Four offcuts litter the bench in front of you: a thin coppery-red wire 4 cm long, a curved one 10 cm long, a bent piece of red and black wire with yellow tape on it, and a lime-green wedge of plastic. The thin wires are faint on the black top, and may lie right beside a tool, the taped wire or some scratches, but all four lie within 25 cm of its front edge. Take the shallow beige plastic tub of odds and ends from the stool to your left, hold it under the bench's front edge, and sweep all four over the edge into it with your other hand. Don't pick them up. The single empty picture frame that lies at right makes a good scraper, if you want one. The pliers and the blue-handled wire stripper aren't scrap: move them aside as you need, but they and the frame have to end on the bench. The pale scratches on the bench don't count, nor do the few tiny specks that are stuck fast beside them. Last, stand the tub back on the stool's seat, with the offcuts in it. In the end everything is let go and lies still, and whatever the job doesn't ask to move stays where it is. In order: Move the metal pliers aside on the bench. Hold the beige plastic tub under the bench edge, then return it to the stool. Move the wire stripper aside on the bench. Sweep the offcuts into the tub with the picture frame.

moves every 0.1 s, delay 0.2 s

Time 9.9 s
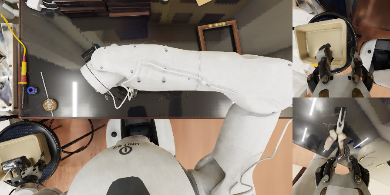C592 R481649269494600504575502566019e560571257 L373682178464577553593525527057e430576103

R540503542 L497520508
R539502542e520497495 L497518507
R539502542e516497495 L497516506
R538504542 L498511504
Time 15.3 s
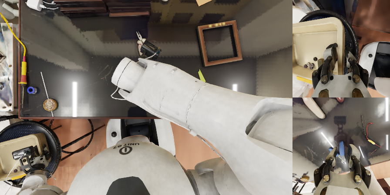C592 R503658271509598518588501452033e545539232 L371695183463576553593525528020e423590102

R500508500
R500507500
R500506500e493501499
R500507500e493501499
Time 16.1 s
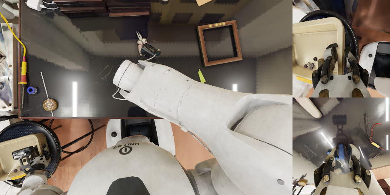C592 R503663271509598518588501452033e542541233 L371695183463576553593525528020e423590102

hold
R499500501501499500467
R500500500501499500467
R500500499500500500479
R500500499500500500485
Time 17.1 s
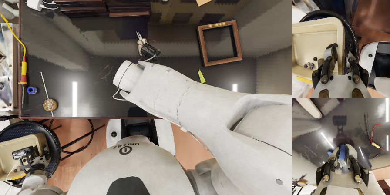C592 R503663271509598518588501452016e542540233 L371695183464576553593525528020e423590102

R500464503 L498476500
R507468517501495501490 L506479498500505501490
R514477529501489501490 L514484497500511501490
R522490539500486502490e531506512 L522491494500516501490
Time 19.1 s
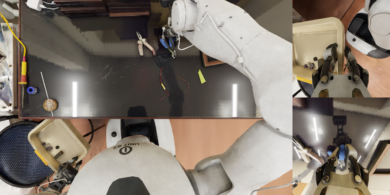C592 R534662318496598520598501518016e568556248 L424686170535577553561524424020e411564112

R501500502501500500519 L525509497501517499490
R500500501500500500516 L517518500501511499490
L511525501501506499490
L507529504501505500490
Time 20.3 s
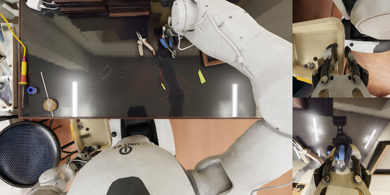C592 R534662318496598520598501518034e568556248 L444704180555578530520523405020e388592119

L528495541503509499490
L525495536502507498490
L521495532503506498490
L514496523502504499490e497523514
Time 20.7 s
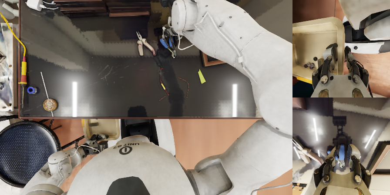C592 R534662318496598520598501518034e568556248 L454704194559578523509523403020e384608125

L510496516e497514511
L504498508
L502498504
L501498502
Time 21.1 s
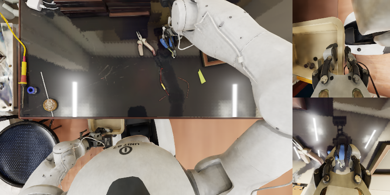C592 R534662318496598520598501518034e568556248 L459704201560577521504524403020e384617130

L502497502
L502497502
L501498502
hold
hold
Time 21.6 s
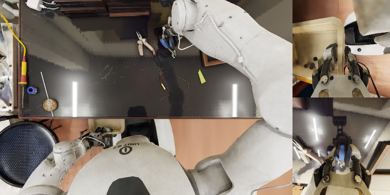C592 R534662318496598520598501518034e568556248 L459704201560577522504524403020e384617130

hold
R500491500
R500483500
R505469501
R509460500
R528473500500501500500
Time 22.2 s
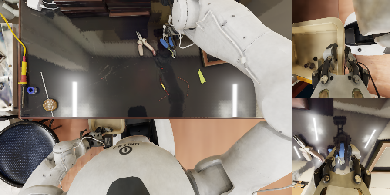C592 R534658318496598519598501519034e569555246 L459703202561576522504524403020e384617130

R545491498498501500500e531500490
R556503495496501500500e536507492
R554504495497501501500
R556504496497501500506
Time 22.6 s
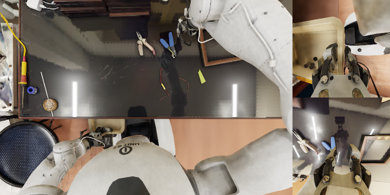C592 R547650317496598518598500519034e576551242 L459703202561576522504524403020e384617130

R557503497497501499506
R557503497497502499506
R556504497497502500500e530515492
R557504497497501500500e531517492
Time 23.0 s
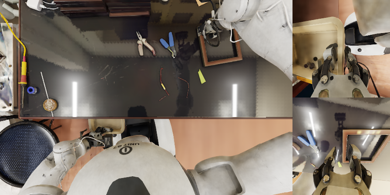C592 R569651315497599513598501520039e587554239 L459703202561576522504524403020e384617130

R554505497498501501500
R554505496498502500500
R556506495497502499500
R548505496497501499506
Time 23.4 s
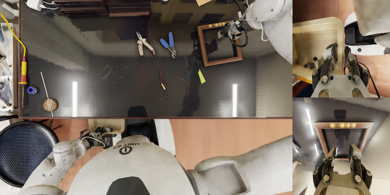C592 R591653314497600509598501520041e596560236 L459703202561576522504524403020e384617130

R540505497498501500506e513517500
R527504498e510513500
R516503499499502500500
R507501499
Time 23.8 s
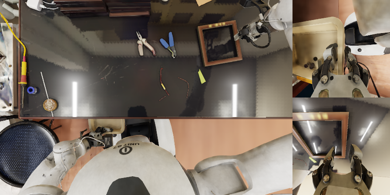C592 R609654312498600505598501520046e601565236 L459703202561576522504524403020e384617130

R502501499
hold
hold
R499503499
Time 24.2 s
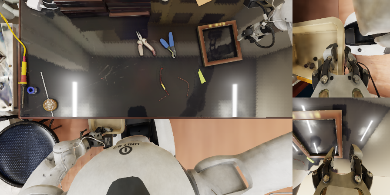C592 R612654312498600505598501519046e601566236 L459703202561576522504524403020e384617130

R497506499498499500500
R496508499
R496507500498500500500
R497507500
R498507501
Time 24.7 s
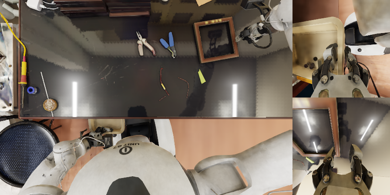C592 R611657312498600502598501519046e601567237 L459703202561576522504524403020e384617130

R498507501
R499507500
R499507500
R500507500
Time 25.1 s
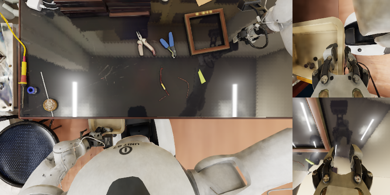C592 R610659312498600502598501519046e600568239 L459703202561576522504524403020e384617130

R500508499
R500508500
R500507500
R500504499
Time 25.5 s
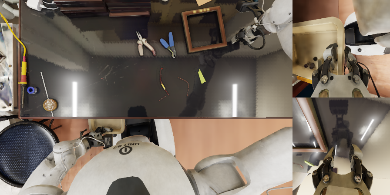C592 R610662312498600502598501519046e600569239 L459703202561576522504524403020e384617130

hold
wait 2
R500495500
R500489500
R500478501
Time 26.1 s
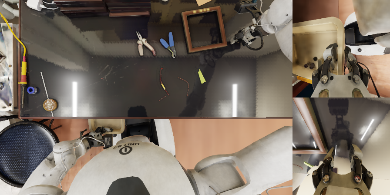C592 R610663312498600501598501519046e600569239 L459703202561576522504524403020e384617130

R499470502
R490475511
R481484519
R473497525
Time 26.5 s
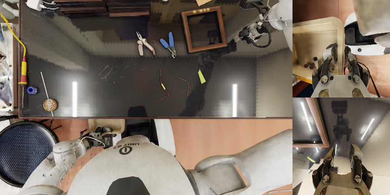C592 R610655312498600501598502519046e599567239 L459703202561576522504524403020e384617130

R470505529501499500500
R472508526
R476506521501500500500
R484504514
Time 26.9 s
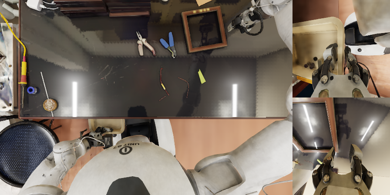C592 R599653322498600503598502520046e592569245 L459703202561576522504524403020e384617130

R490503509
R496501504
R498500502
hold
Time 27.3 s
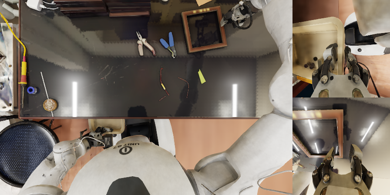C592 R593655327498600503598502519046e587573250 L459703202561576522504524403020e384617130

hold
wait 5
R499503499
R498506499499499500500
R499508499
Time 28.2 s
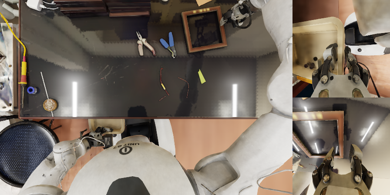C592 R593655328498600504598502519046e586573250 L459703202561576522504524403020e384617130

R499507499498499499500
R499507500
R498507500
R499507500
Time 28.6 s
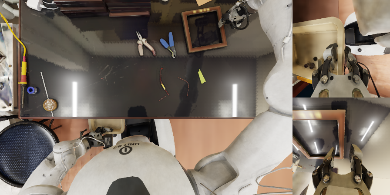C592 R593657327498600501598501520046e585575251 L459703202561576522504524403020e384617130

R500507499
R500508499
R500507499
R501508499
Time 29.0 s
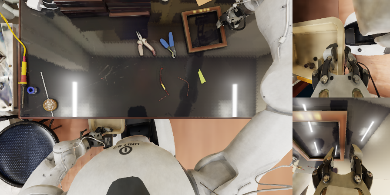C592 R592660328498600502598501521046e585576252 L459703202561576522504524403020e384617130

R501508499
R501507499
R501503500
R501502500
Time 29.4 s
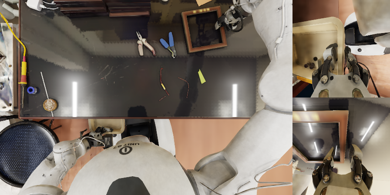C592 R592663328498600501598501521046e585577252 L459703202561576522504524403020e384617130

hold
hold
hold
hold
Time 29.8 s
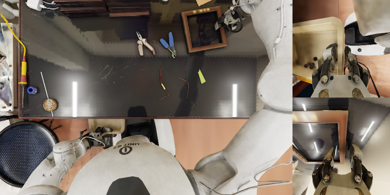C592 R592663328498600501598501521046e585577252 L459703202561576522504524403020e384617130

R500500500500500500460
R500500500500500500460
R501500499500500500467
R501500499500500500483
R500500499500500500483
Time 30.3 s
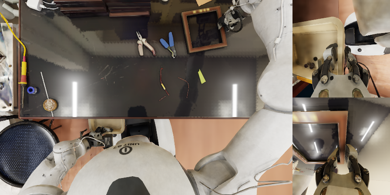C592 R592663328498600501598501521018e585577252 L459703202561576522504524403020e384617130

R501500500500500500483
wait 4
R504479496
R508457492
R516461488501500499490
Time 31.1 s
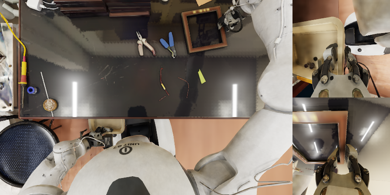C592 R592662327499600501598501521018e586576252 L459703202561576522504524403020e384617130

R522478482502501498490
R523490478501501497490
R522491477
R522493475501501498490
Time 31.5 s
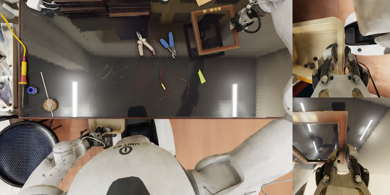C592 R600651321501600501598499520018e591567245 L459703202561576522504524403020e384617130

R524494474501501497490
R514496484
R512497482500501499490
R515498474
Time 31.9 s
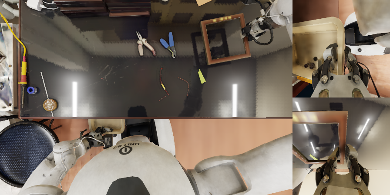C592 R609649311505600502598495520018e599561235 L459703202561576522504524403020e384617130

R518497469501501499490
R509497482
R506498481
R509499472
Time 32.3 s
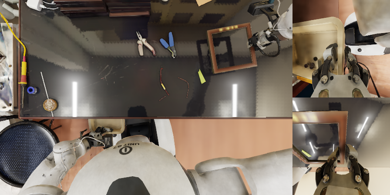C592 R615648301507600502598493518018e605559226 L459703202561576522504524403020e384617130

R511500466
R505499480
R505499479
R508500471
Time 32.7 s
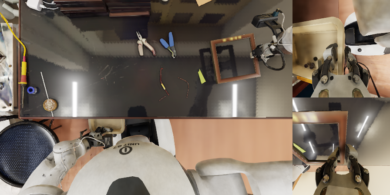C592 R619648291507600502598493518018e609557216 L459703202561576522504524403020e384617130

R509501465
R505499478
R503513487
R503527489
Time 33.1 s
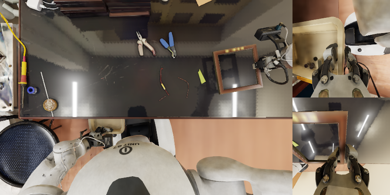C592 R622649279507600502598493518018e613556206 L459703202561576522504524403020e384617130

R501526488
R496517494500501498490
R492513499501500496490
R478509496500499497490
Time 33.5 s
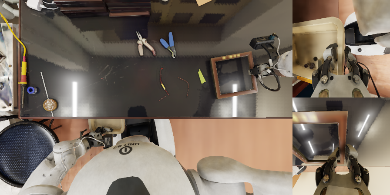C592 R623657275508600503598492518018e614557204 L459703202561576522504524403020e384617130

R468503494
R476500496
R476499496500499499490
R469499495
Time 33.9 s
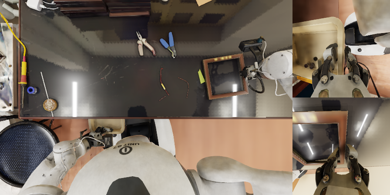C592 R615660274511599503598489517018e613556205 L459703202561576522504524403020e384617130

R476499496e500501501
R477499496500499499490e501502502
R469500496
R474500496
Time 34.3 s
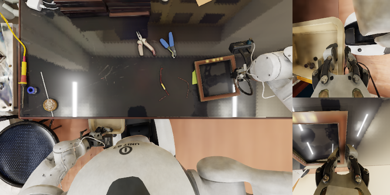C592 R605660272512599503598487517018e612555206 L459703202561576522504524403020e384617130

R476500496500499499490
R470499495
R476500496
R476500496500498499490
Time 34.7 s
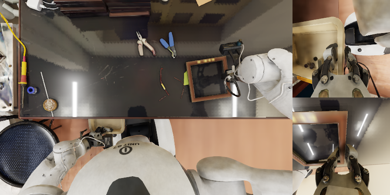C592 R594660270513599504598486516018e612555207 L459703202561576522504524403020e384617130

R469500495501500498490
R476500495
R476500495
R470500495500499498490
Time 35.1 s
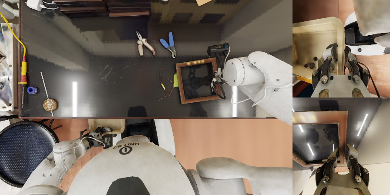C592 R584660269514599504597485517018e610555211 L459703202561576522504524403020e384617130

R476500496
R476500495
R469500494
R477501495
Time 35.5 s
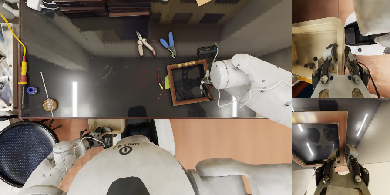C592 R574660267516599504597484517018e607554216 L459703202561576522504524403020e384617130

R477501496500499499490
R469500495
R476500495
R477501495500498498490e480492515
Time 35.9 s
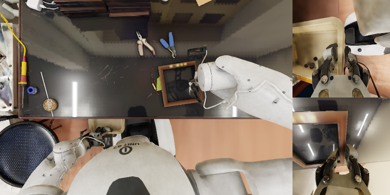C592 R564660265516599504597483516018e604554222 L459703202561576522504524403020e384617130

R470500494e472490520
R478500495
R477501495
R469501494500500498490e471493518
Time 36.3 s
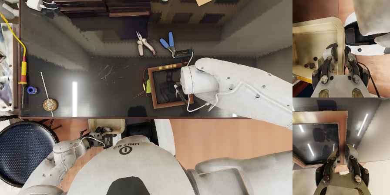C592 R553659264518598505597482517018e596552229 L459703202561576522504524403020e384617130

R477501496e471489511
R478500497
R471500495
R477501496
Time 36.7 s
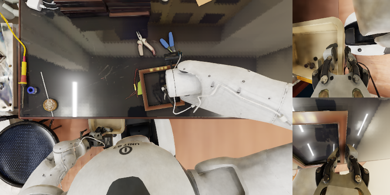C592 R543660262519598504597480517018e587549234 L459703202561576522504524403020e384617130

R476501496500498499490e468490507
R470500495e458488507
R479499498501499498490
R478500498
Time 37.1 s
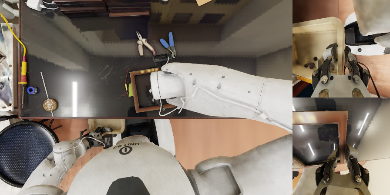C592 R532660259519598504597480517018e578548238 L459703202561576522504524403020e384617130

R469500495501500498490e463495504
R476500496e464490498
R482500509501490499490
R481500521501484499490
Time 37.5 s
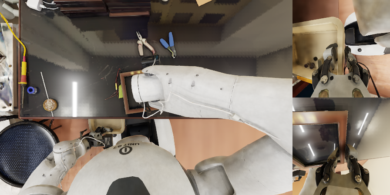C592 R522660258521598504596479517018e565546240 L459703202561576522504524403020e384617130

R476500523501482499490e463494494
R474500521501481499490e461494492
R475499521502481498490
R473500519501482498490
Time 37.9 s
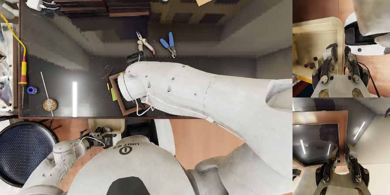C592 R513660264519598509590479538018e553544239 L459703202561576522504524403020e384617130

R471501515501482499490
R469501513501481500490
R470501509501483499490
R474500506501486499490
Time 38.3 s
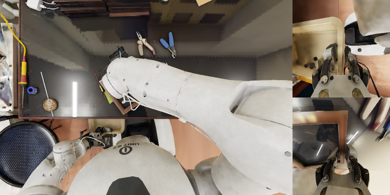C592 R502660272517597516576477561019e543545238 L459703202561576522504524403020e384617130

R478501504500488500490e493508506
R488501502500493500490e500507507
R490502499500495500490
R489501499500494500490
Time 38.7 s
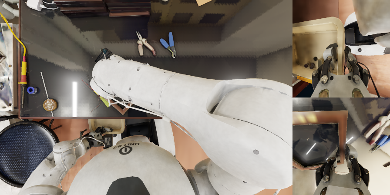C592 R493659275515597520563475574019e537547239 L459703202561576522504524403020e384617130

R488501500500494500490
R490501500500495500490
R491500500500495500490e501506506
R491500499500495500490e502507507
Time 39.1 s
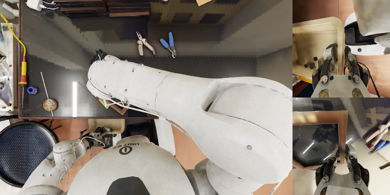C592 R489660275513597521557475578019e536548239 L459703202561576522504524403020e384617130

R491501498499496500490
R492501499500496500490
R495501500
R498501499
